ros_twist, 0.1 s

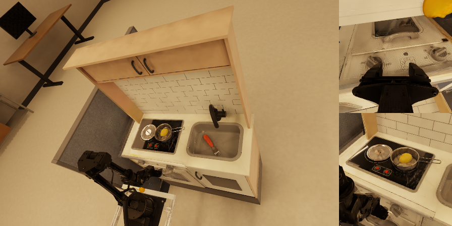R 173 23 51, 55 14 -82, 3 98 18, 54. Camera -11 -499 844, 47 50 -73, 25 -87 -43

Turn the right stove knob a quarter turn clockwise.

finished: true
